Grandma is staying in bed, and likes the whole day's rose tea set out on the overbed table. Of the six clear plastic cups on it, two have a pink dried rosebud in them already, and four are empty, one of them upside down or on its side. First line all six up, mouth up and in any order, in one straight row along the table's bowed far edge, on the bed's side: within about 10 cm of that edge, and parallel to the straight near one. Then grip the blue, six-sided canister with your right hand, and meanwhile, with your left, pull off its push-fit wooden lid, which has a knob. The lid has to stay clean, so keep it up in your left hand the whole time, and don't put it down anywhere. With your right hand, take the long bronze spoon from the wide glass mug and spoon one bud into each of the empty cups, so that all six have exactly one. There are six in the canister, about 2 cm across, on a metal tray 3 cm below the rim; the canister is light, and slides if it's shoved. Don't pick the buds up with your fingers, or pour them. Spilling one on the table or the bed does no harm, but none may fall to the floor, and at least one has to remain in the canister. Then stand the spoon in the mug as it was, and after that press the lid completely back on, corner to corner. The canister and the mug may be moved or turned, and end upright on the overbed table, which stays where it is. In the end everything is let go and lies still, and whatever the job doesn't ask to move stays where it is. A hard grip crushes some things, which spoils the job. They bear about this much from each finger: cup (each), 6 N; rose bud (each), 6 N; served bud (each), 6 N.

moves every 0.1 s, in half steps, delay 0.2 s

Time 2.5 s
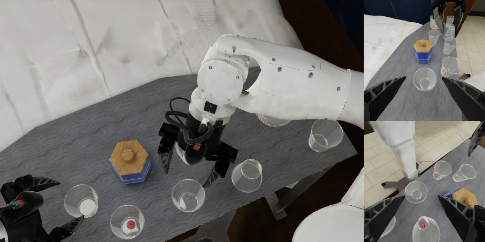C568 R498713305477584451407495535082e587656312 L441714294555571544562500422082e412696191

R504500485e503478503 L499502497
R504498491497502497500
R502498490
R503500488496500498500 Le474470489
R503500493 Le476472490
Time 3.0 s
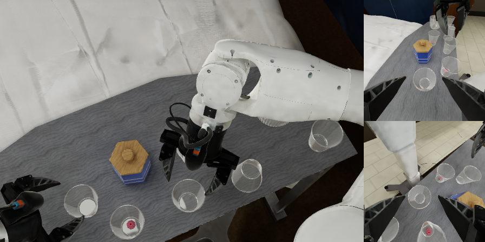C568 R499713301479583448407499536082e587653313 L441714294555571544562500422082e409693190

Re501488503 L499504497
Re501488503
hold
hold
hold
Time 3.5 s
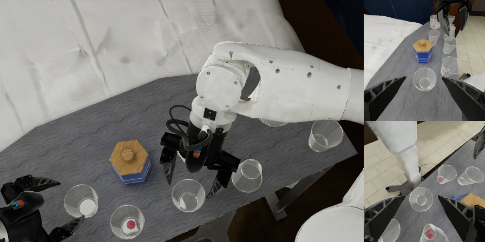C568 R499714300479582447407500536082e587652313 L441714294555571544562500422082e407690189

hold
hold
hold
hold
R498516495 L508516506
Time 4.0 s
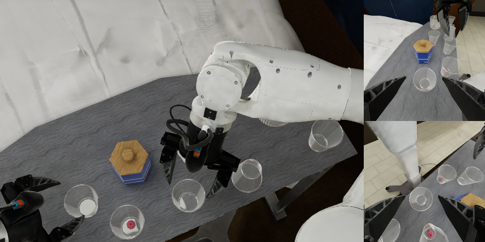C568 R499713300479582447407500536082e587652313 L441714294555571544563500422082e406690189

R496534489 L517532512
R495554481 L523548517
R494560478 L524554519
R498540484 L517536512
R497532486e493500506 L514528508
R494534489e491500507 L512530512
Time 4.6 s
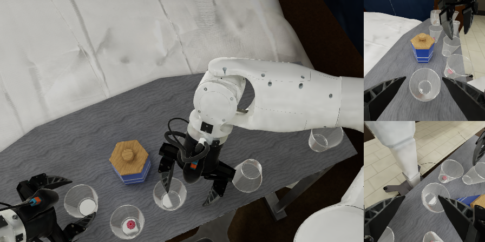C568 R498723298479582447407499537082e586655313 L445723298555571544563500422082e408692190

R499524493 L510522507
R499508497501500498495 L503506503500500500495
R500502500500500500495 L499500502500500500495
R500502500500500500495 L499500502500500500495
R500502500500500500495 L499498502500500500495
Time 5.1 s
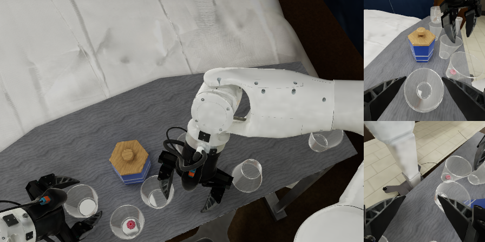C568 R497728296479582447407500537079e585655314 L447728299555571544562500422079e410694191

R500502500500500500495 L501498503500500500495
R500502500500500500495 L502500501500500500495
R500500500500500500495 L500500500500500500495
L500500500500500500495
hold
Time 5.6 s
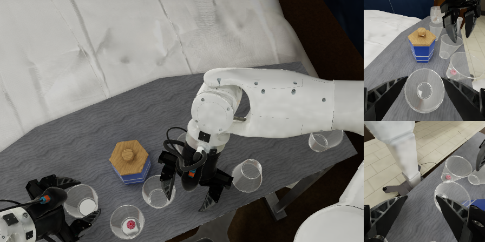C568 R497728296479582447407500537070e585655314 L447728299555571544562500422071e410694192

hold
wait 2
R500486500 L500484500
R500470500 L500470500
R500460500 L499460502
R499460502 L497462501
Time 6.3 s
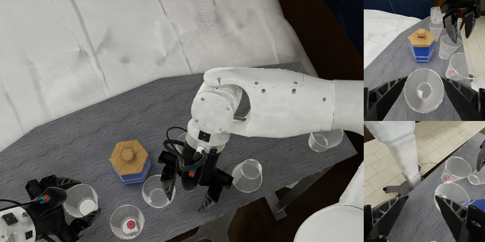C568 R497727295479582446407500536068e585655314 L447726299555571544562500422069e409694192

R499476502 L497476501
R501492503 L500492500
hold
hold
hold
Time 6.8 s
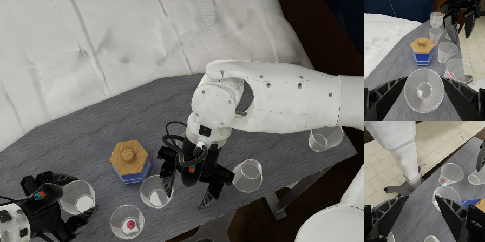C568 R497721296479582447407500537068e586653314 L447720299555571544562500422069e407693194

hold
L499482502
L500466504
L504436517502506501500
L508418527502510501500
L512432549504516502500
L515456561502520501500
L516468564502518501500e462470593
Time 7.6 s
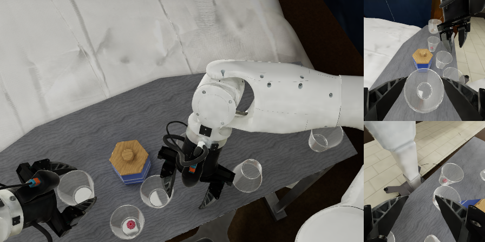C568 R498721296479582447407500537068e586653314 L449708303557571541558499419069e402691203

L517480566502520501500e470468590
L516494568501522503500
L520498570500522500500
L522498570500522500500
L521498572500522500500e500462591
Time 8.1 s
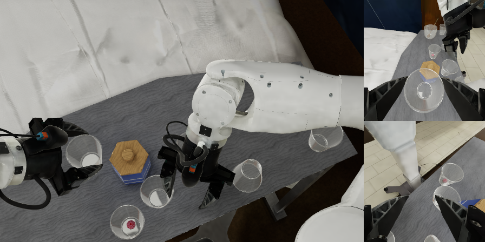C568 R498721296479582447407500537068e586653314 L453703318564571530543500410069e396686226

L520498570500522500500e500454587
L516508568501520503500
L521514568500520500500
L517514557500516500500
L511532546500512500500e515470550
